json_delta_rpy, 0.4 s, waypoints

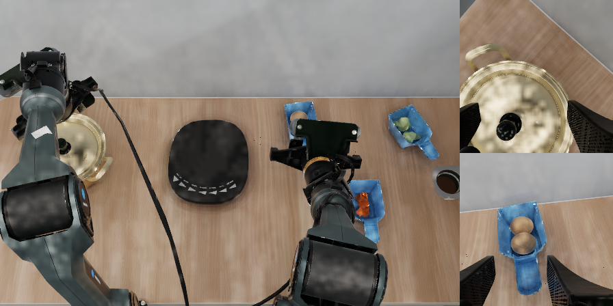R 342 -193 78, 76 3 -64, -4 -99 -9, 47. L 359 291 127, 18 24 -95, 70 -72 -5, 83. Camera -120 -42 976, 44 1 -90, 1 -100 0

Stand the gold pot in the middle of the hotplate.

{"right": {"position": {"x": -6.8, "y": -2.2, "z": -9.3}, "rotation": {"roll": -5.9, "pitch": -5.1, "yaw": 11.1}, "grip": 0.46}, "left": {"position": {"x": 3.2, "y": 66.9, "z": -16.6}, "rotation": {"roll": 3.0, "pitch": -6.0, "yaw": 15.9}, "grip": 0.82}}
